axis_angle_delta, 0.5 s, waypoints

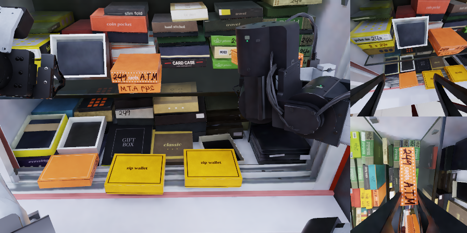R 265 -157 308, 96 -25 -9, -12 -9 -99, 27. L 187 257 311, 85 -4 -52, -6 -100 -2, 97. Camera -228 -9 495, 85 3 -52, 4 -100 -1

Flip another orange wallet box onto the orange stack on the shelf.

right position: -7.0 7.5 3.6; rotation: -0.95 0.01 0.31 56.9; gripper: 1.2
left position: 0.0 0.0 0.0; rotation: -0.62 0.78 0.00 0.2; gripper: 9.8
